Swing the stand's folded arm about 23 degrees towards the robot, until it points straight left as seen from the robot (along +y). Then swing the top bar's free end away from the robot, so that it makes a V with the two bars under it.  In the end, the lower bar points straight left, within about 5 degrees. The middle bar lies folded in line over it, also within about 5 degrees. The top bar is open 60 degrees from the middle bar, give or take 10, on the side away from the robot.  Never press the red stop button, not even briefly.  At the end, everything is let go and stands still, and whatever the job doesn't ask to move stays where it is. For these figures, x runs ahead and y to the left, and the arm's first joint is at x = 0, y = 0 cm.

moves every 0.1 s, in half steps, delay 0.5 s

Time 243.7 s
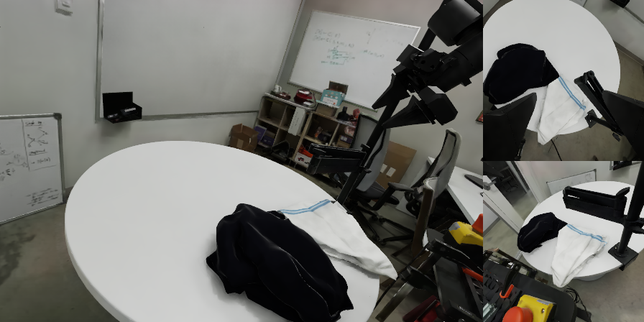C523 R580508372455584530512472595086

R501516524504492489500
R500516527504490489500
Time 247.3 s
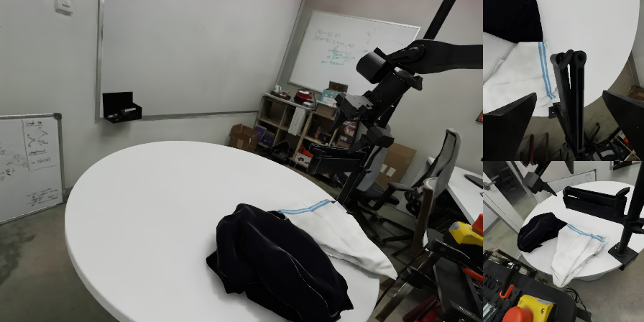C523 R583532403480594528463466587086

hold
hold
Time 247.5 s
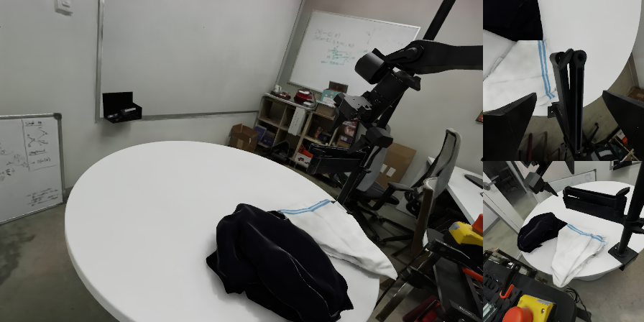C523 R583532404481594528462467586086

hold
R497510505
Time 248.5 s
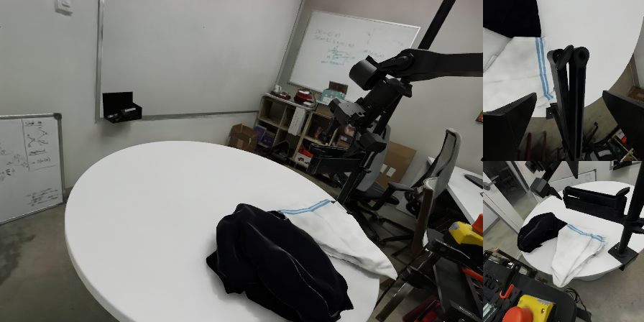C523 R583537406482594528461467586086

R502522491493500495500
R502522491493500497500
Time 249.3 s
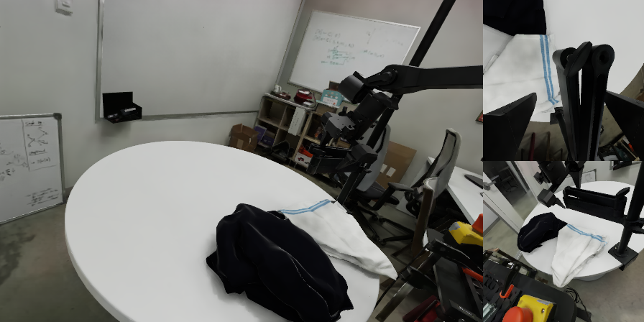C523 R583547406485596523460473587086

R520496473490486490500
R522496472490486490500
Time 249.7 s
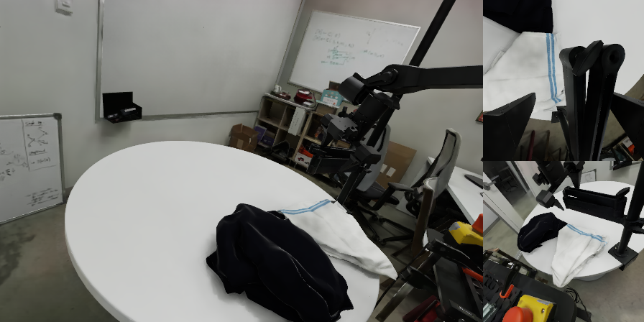C523 R585547404487597520454477586088

R518498480495488495500
R521500477495488495500
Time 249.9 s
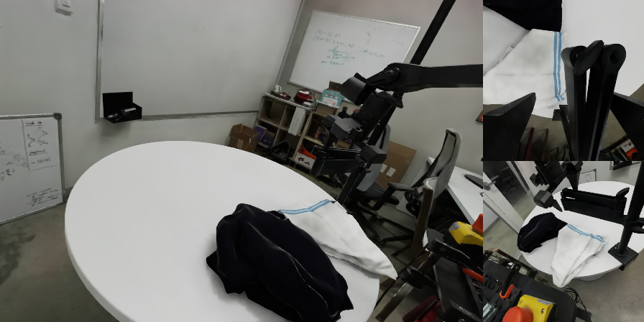C523 R586546402489598516450480584088

R525498476495486495500
R522498481497488495500
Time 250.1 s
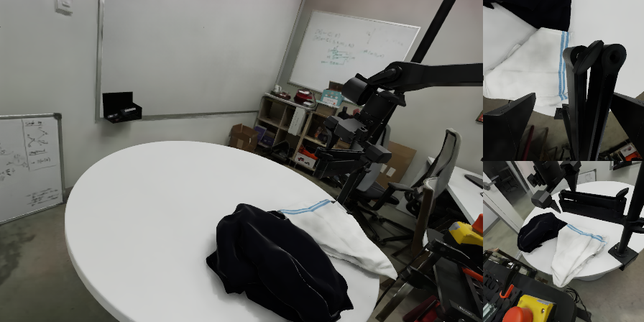C523 R588546400491599513445484582088

R518500481499490496500
R519500483500490498500
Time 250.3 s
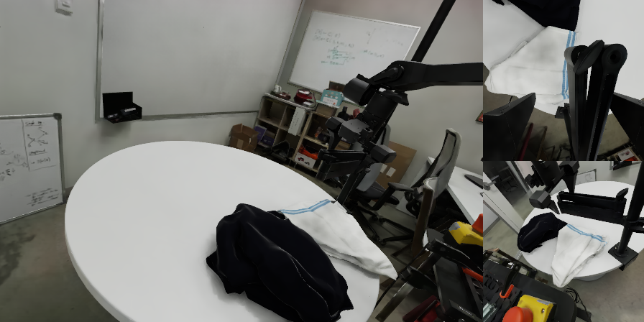C523 R590545399492599511441487580088

R519500483498490498500
R517500484497492497500
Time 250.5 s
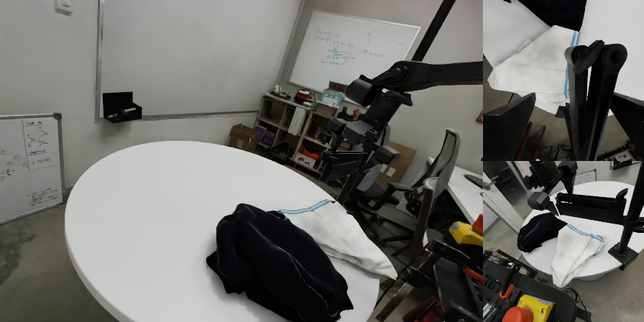C523 R592545397493599510438488577088

R515500486497492497500
R515500486497494497500
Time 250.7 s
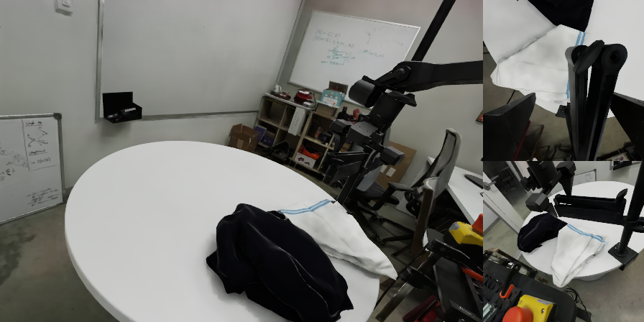C523 R594545396493599509435489575088

R513498487500494498500
R514500489498496498500
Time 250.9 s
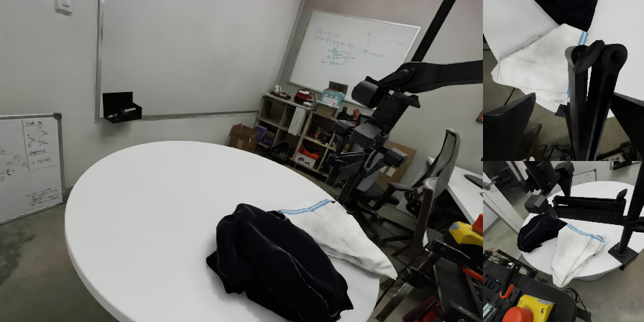C523 R595545395493599509432489572088

R512500489498494498500
R514500489497494497500
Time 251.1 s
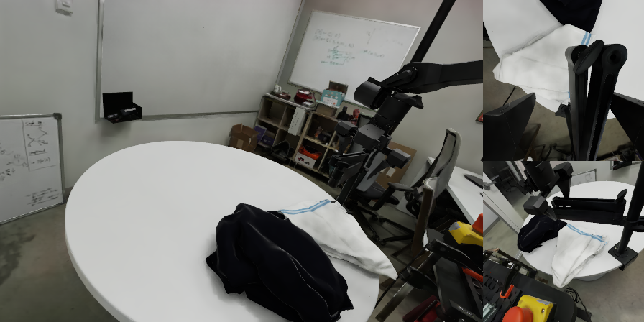C523 R596545394494599509430489571088

R514498489
R512500489500496498500
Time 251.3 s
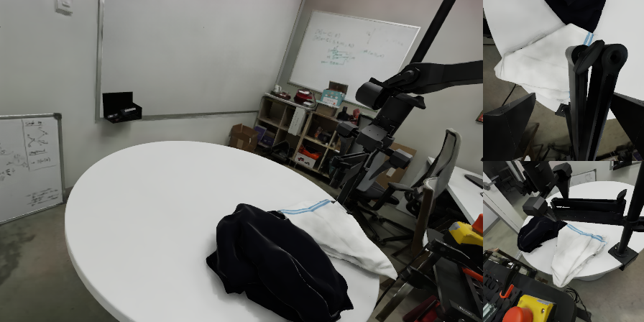C523 R597545393494599509429489569088

R514500489500494498500
R514498491500494498500
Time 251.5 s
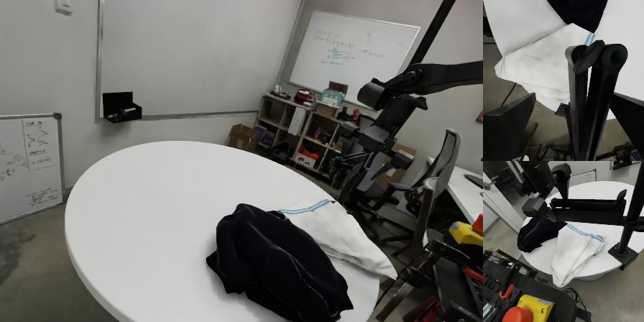C523 R598545393493599509428489568088

R514498489497494497500
R512498489497496497500
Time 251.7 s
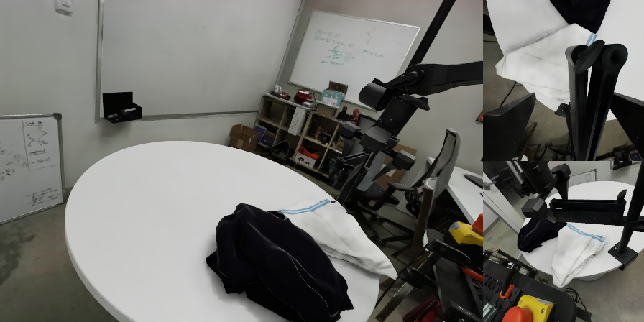C523 R599545392494599509426489567088

R512500491498496498500
R512500489498496498500
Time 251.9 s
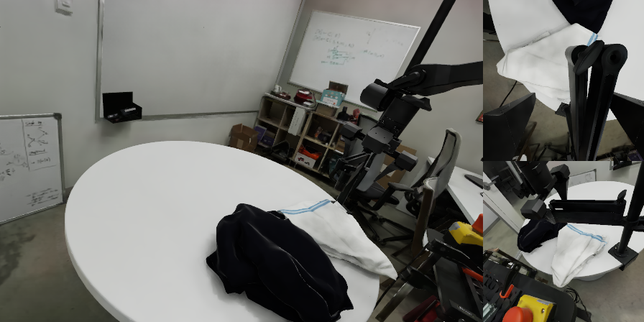C523 R599545392494599509425489566088

R510500491
R508500492
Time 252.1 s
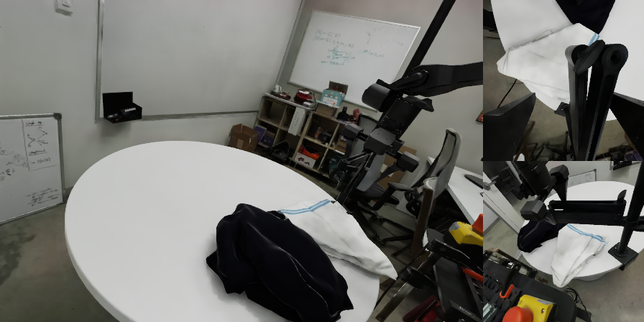C523 R600545392494599509424489564088

R506498492
R507498494
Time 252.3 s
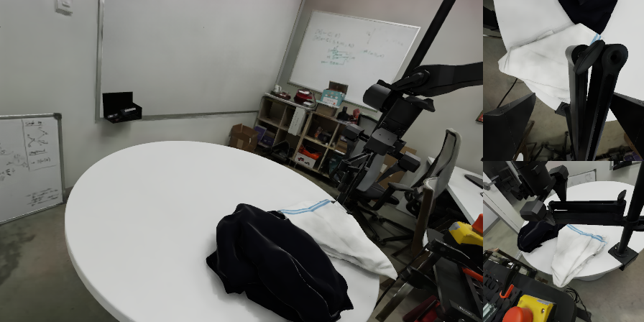C523 R601545391494599509423489563088

R505500495
R505498495
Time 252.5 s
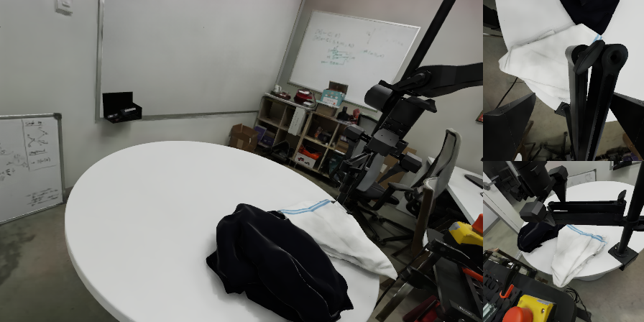C523 R601545391493599509422489562088

R507498494
R505498495
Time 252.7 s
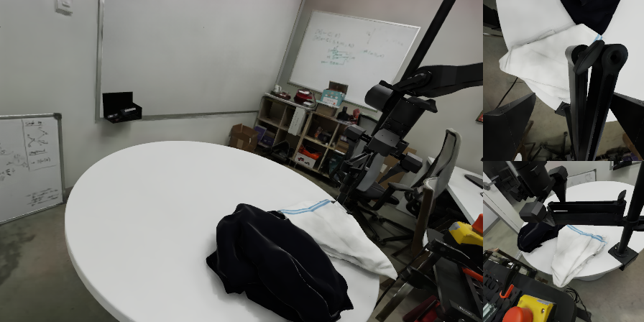C523 R602545391494599509422489562088

R505500495
R507498494
R496494501
R487490507500502500500
R489490507
R486488511502504502484
R481488515500504502484
R486490511500502502495
R488496509500502500488
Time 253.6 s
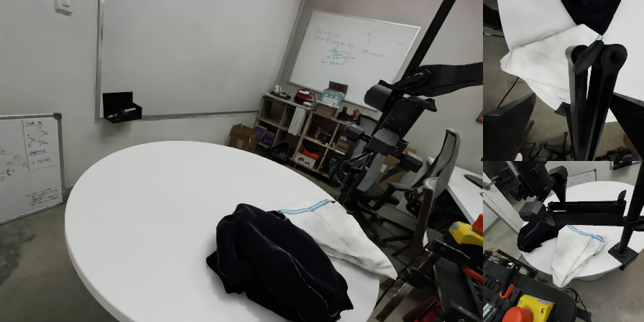C523 R601544391494600508422491562088

R481500515502504502479
R475498518502504502475
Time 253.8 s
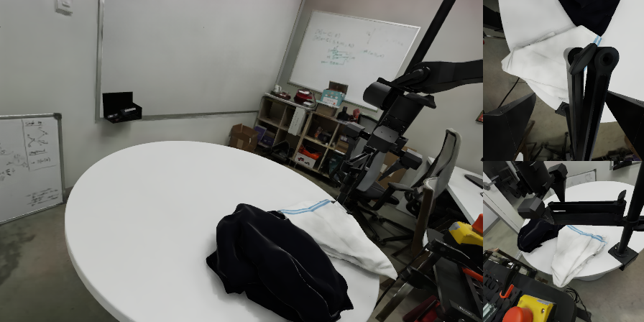C523 R600543391495600508422491562082

R477498517502504502491
R477498517500508502484
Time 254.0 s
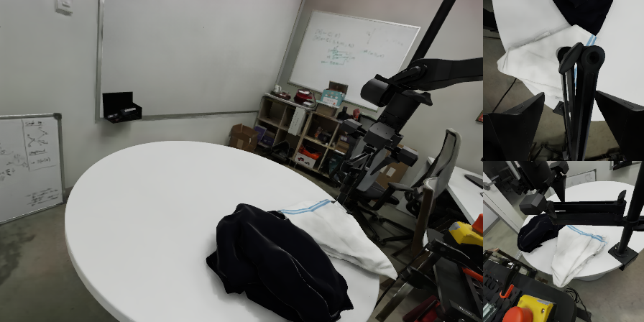C523 R599542393494599508423490564069

R478500521501512504500
R485500514501508504495
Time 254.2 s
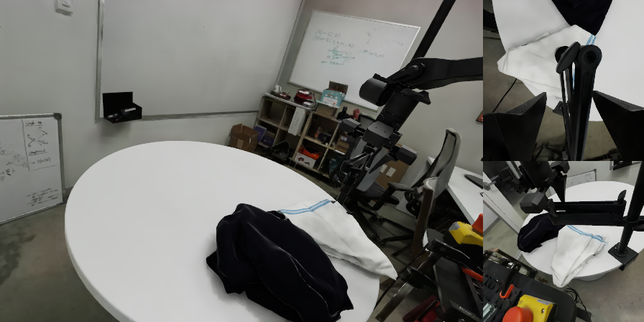C523 R597542394494599508424490564052

R483498516506510507500
R479498523510516508500
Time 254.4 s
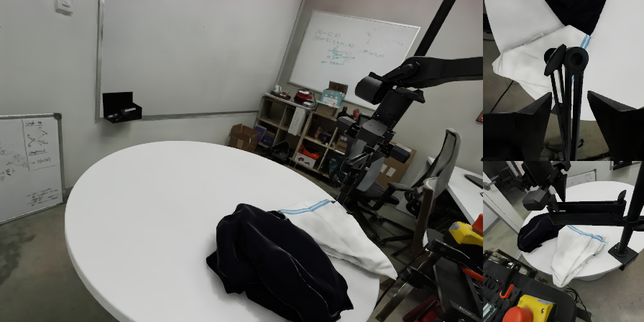C523 R595542395494599509425489565036

R477498526510520510500
R478500528511520512500
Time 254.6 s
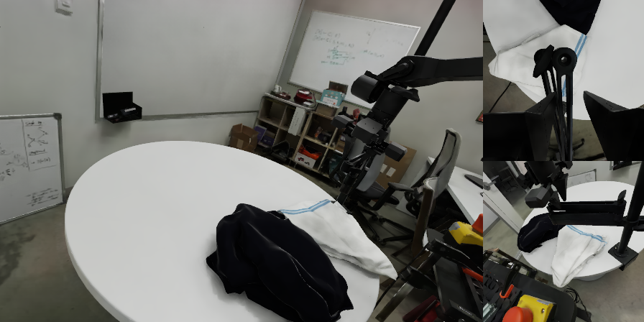C523 R593542397494599509427489567032

R480502529509520512500
R478502530509520512500
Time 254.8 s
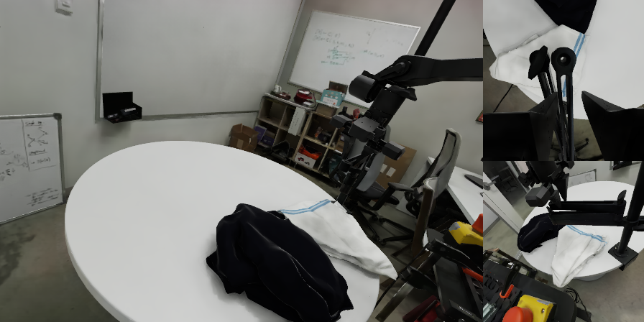C523 R592542398493599509429489570031

R484500522506514509500
R487498523507514511500
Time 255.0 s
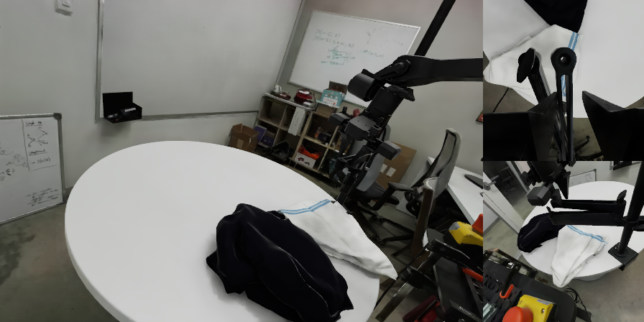C523 R590542399491599513434485573032

R486498528509516512500
R484500530509518512500
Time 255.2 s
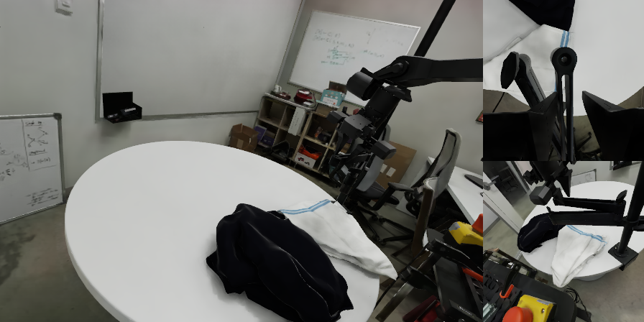C523 R588542402489598517440480577032

R487500523508514508500
R487498523509514510500
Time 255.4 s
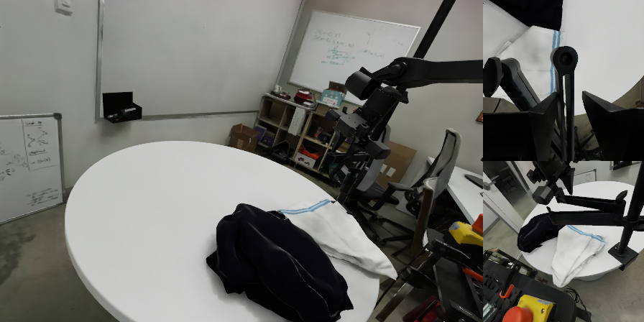C523 R586543404487597520446476581032

R488500527507516513500
R488500529507516513500
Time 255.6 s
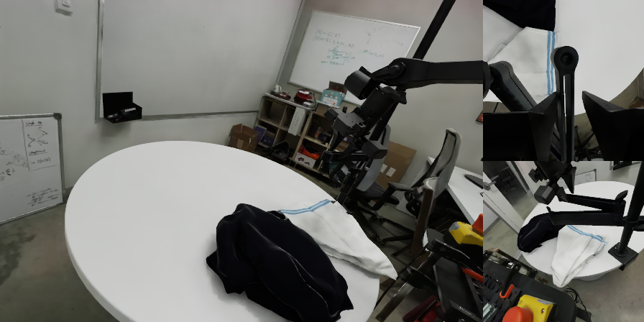C523 R585543406485596523450472582032

R492498526507514511500
R492500526507512511500
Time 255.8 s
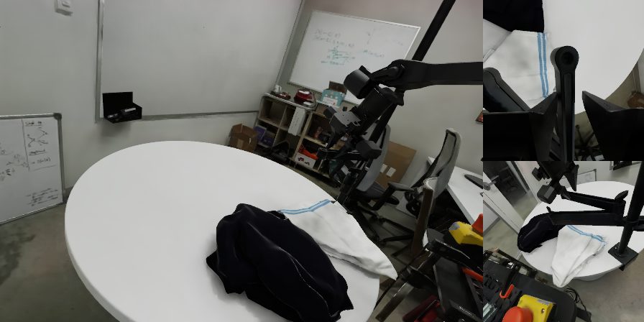C523 R583543408483595527456468584032

R491500531509514512500
R491500533509516512500
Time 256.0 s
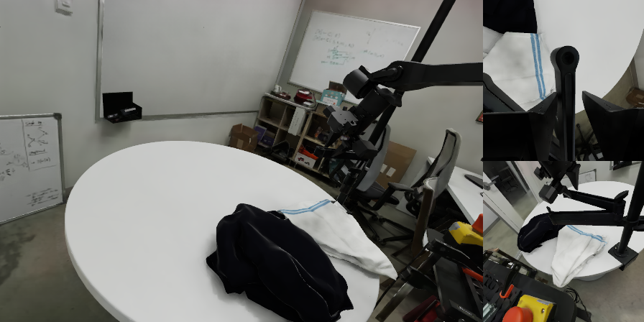C523 R582543410481593530462465585032

R493500530507514513500
R496498530507512511500
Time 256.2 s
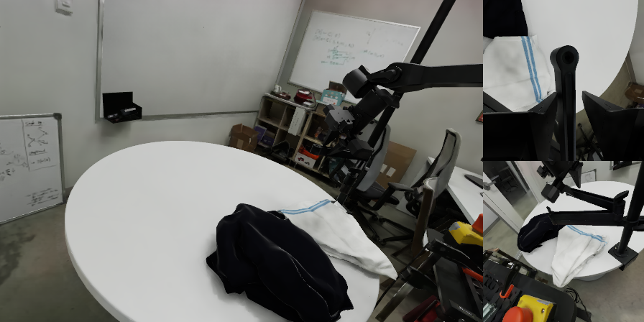C523 R581543413479592533468462587032

R498498527507510511500
R497500525506510509500
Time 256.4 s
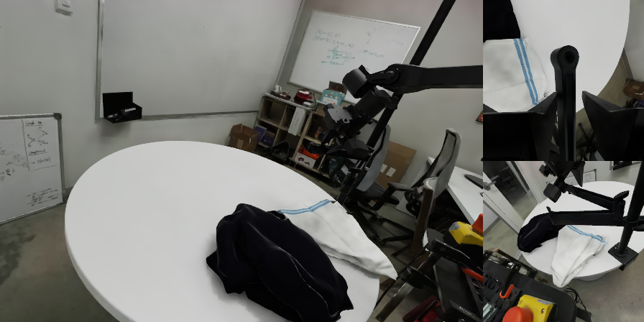C523 R580543415477590536473458587032

R499500525506510509500
R499500521506510509500
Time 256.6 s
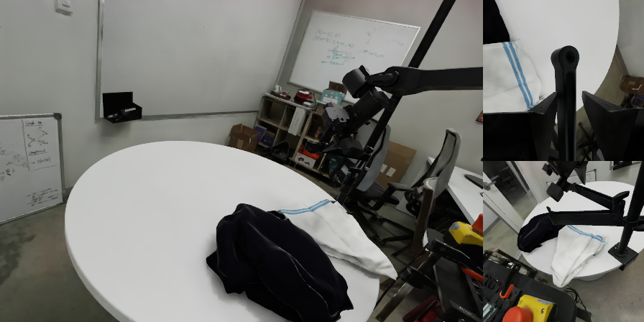C523 R579543418475588540480455587032

R501500520506508507500
R499500515503506503500
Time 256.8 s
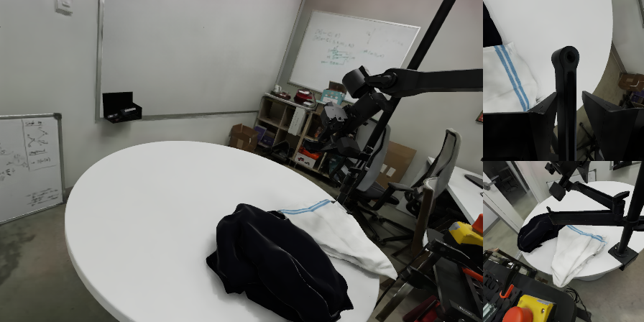C523 R579543421474587543485453587032

R501500512503504503500
R501500514503504505500
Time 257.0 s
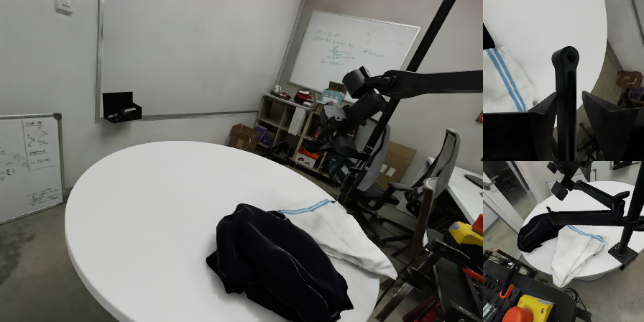C523 R578543423473585545489451586032

R504500516505506505500
R503502514503506503500
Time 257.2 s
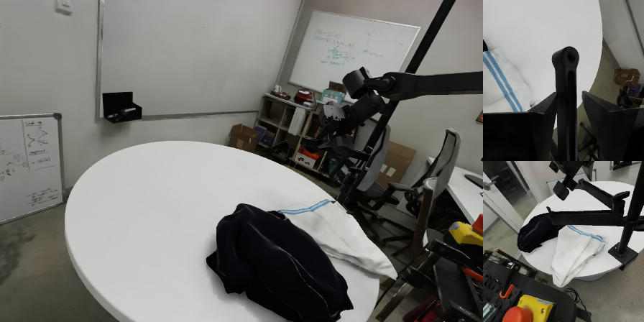C523 R578543425472583548493449586031

R501502512503504503500
R501500514503504503500
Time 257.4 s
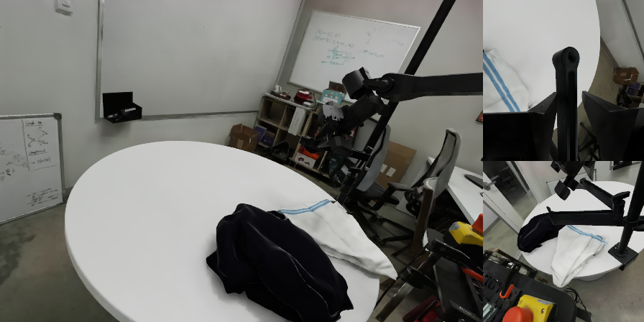C523 R578543426472583549495448585031

R503502514503504503500
R503500514503504503500
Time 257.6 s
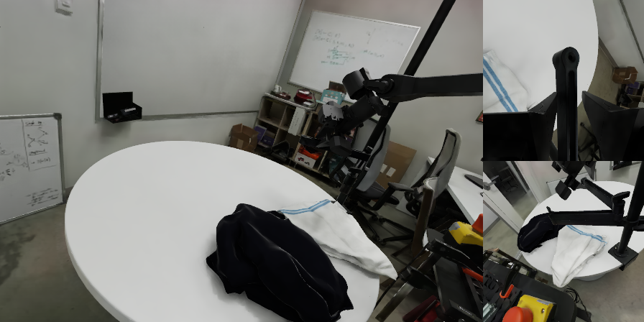C523 R578543427471582550497447585031

R503502512503504503500
R503502514503504505500
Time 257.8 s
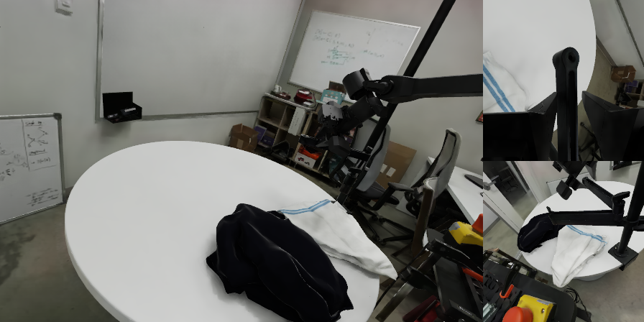C523 R577543428471581551499446584031

R505500513503506505500
R503500512503504503500
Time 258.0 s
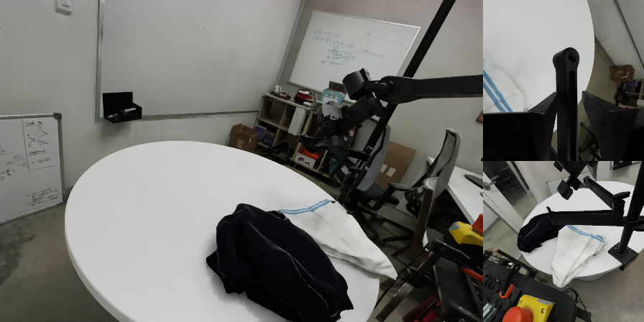C523 R577543429470580552501446584031

R503502512503504503500
R502504510
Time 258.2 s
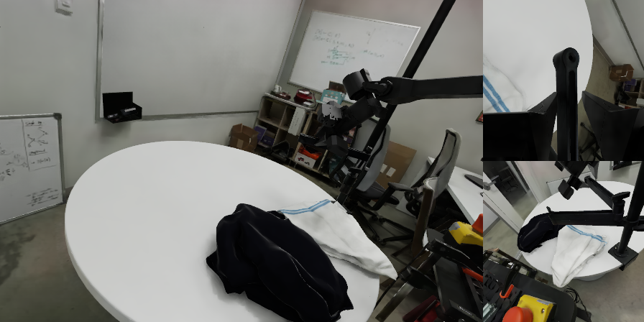C523 R577543430470579553502445584031

R501502506
hold
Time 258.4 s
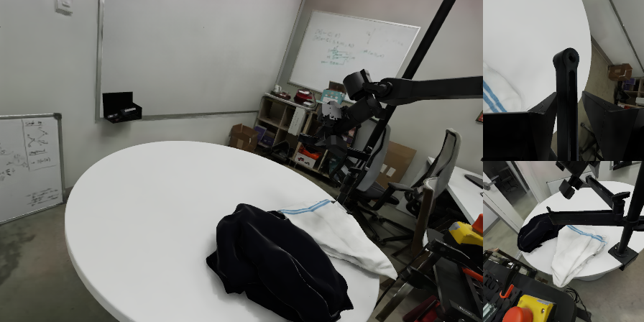C523 R577543431469578554504444583031

R503502503
R503502503
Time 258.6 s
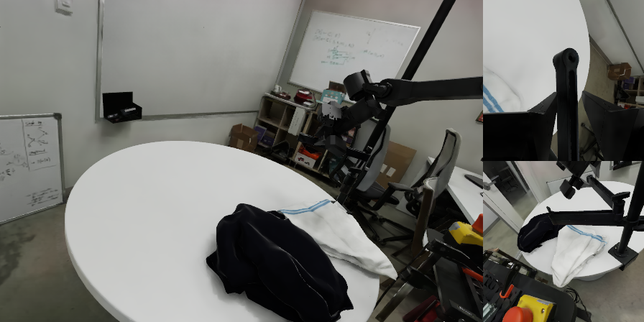C523 R577543431469578555506444583031

hold
R508480490500502500504
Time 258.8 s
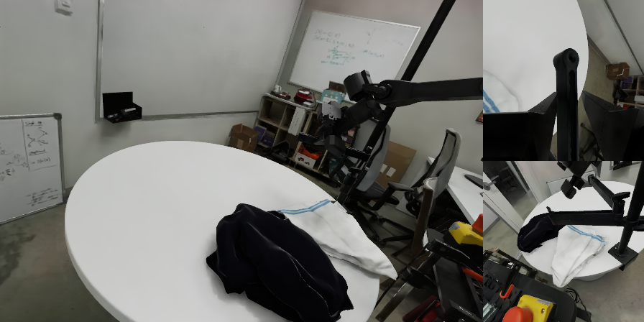C523 R577543432468577556507443582031

R514460478
R517436467502500500521
R518430461502500500517
R521430458500500500525
R519428459500500500513
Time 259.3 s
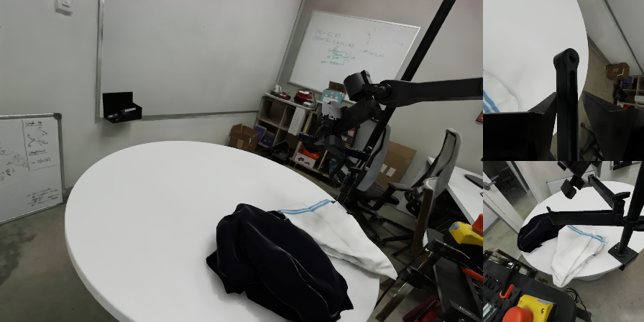C523 R578543432469577556507443582031

R519426459500500500526
R521426458500500500513
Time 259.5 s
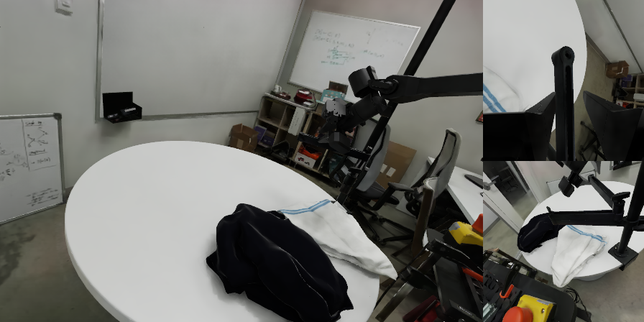C523 R580538430469577556508443582039

R513458475500500500509
R504486491
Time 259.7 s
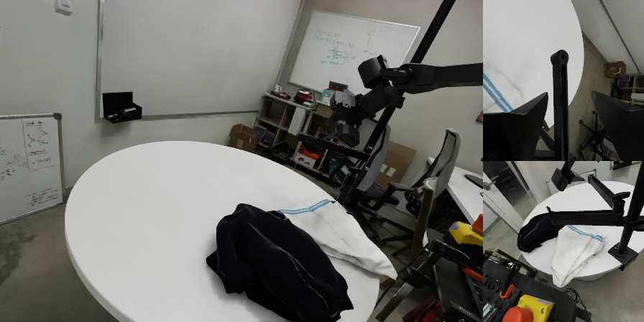C523 R581530426469576557508443582058

hold
hold
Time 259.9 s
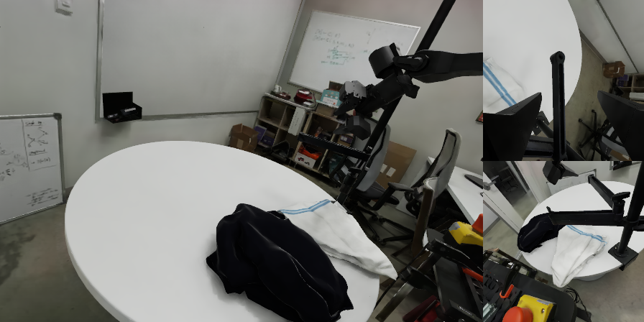C523 R583523422469576557508443581074

hold
hold
